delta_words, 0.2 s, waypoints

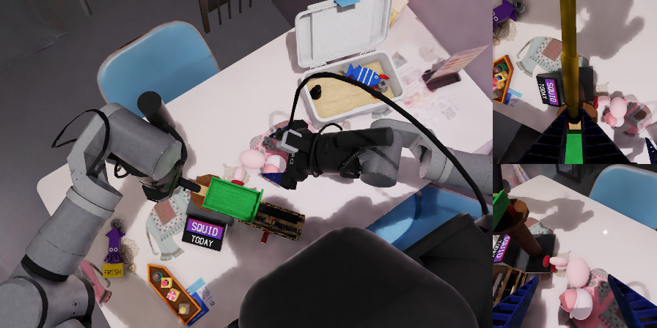R 53 875 234, -78 61 15, 22 4 97, 97. L -151 800 158, 0 100 0, 31 0 95, 18. Camera 1014, 0 97 24, 100 0 0

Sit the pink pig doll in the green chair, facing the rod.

R right 49 down 92 near 17 tipaway 3 cw 4 tipleft 1 open 1 L left 1 cw 1 close 14
